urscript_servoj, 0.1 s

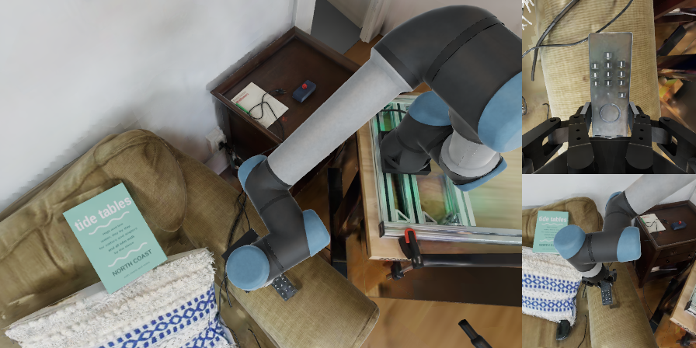R joints -148 -60 102 -119 -94 78, 398 387 290, -15 -19 -97, -70 -68 24, 40. Camera 412 562 1165, 3 -46 -89, -100 -7 0
servoj([-2.5776, -1.0471, 1.7809, -2.0685, -1.6453, 1.3695])
rq_move(134)

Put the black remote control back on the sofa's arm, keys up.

servoj([-2.5704, -0.9492, 1.7975, -2.1757, -1.6604, 1.3741])
rq_move(255)
